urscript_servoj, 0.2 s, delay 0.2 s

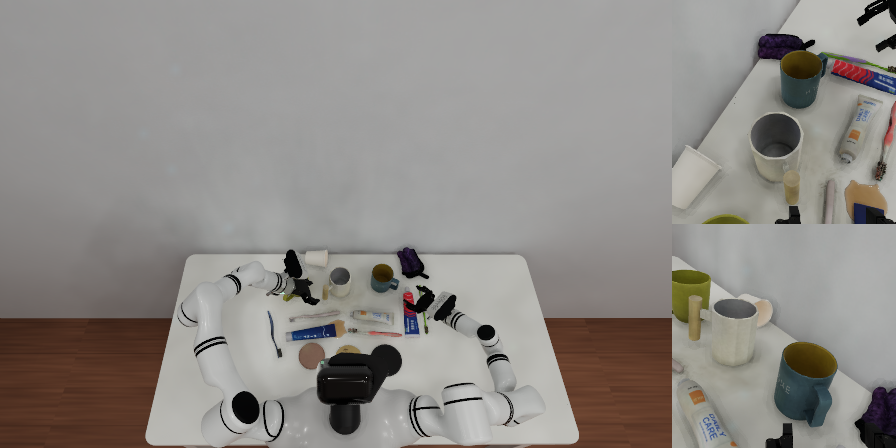R joints 6 89 -103 -69 110 36 -92, 449 -263 132, 68 49 -54, 67 -71 20, 62. L joints -74 -69 177 64 20 33 -106, 448 94 182, 23 -46 -85, -93 -35 -6, 62. Camera -162 41 1469, 57 -2 -82, -3 -100 1
servoj([0.1066, 1.5506, -1.7965, -1.2084, 1.9269, 0.6241, -1.6120]) # right
rq_move(0) # right
servoj([-1.2992, -1.2026, 3.0973, 1.1220, 0.3430, 0.5805, -1.8476]) # left
rq_move(0) # left

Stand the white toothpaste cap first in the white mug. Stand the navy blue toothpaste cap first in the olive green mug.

servoj([0.1551, 1.4757, -1.8636, -1.2393, 1.8722, 0.6367, -1.5129]) # right
servoj([-1.3745, -1.2373, 3.0972, 1.1142, 0.5139, 0.6233, -2.0103]) # left
